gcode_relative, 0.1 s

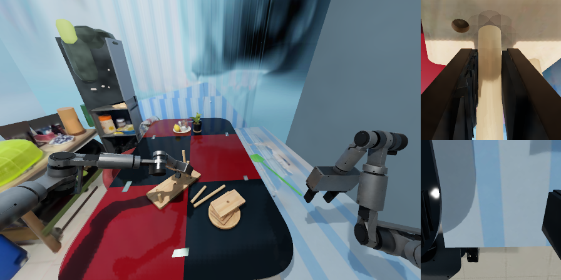R 460 -440 160, 9 2 -100, 2 -100 -2, 72. L 714 140 67, 54 -23 -81, 39 92 0, 14. Base. Camera 79 -1 652, 87 0 -50, 0 -100 1

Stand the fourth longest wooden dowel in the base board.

T2 G91 G1 X-3.0 Y-6.2 Z-1.8 A0.0 B0.0 C0.0 S0.0
